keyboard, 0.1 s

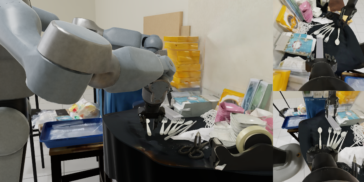R 47 355 863, -4 82 57, 100 0 7, 28. L 128 341 1124, 15 90 -40, -94 0 -35, 63. Camera 379, 0 24 97, 100 0 0

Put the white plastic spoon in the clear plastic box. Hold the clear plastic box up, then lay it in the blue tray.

R> a1 f1 L> f3 x1
